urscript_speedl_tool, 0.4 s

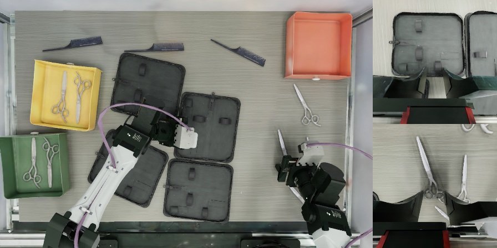R 353 819 -167, 0 88 47, 100 0 1, 56. L 5 815 -52, 78 61 -10, -12 -1 -99, 45. Camera 844, 2 100 -3, 100 -2 0

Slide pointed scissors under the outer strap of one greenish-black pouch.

speedl(in_tool([0.000, 0.000, 0.000, 0.00, 0.00, 0.00]), a=5) # right
rq_move(214) # right
speedl(in_tool([0.000, 0.001, 0.001, 0.00, 0.00, 0.00]), a=5) # left
rq_move(129) # left
